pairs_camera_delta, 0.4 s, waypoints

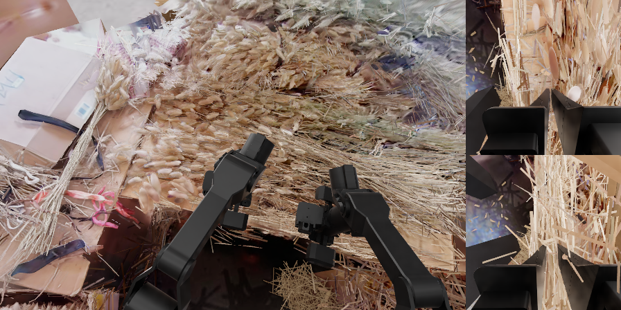R 202 194 778, -24 39 89, 26 -85 45, 10. L 22 98 777, 5 25 97, 21 -95 24, 1. Camera 817, 0 -45 -90

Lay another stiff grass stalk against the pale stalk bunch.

R: position x=+0 y=+0 z=+0 rotation rx=+0.1 ry=+0.0 rz=-0.1 grip=-5 | L: position x=+16 y=+18 z=+27 rotation rx=+0.6 ry=+0.3 rz=+0.1 grip=-1
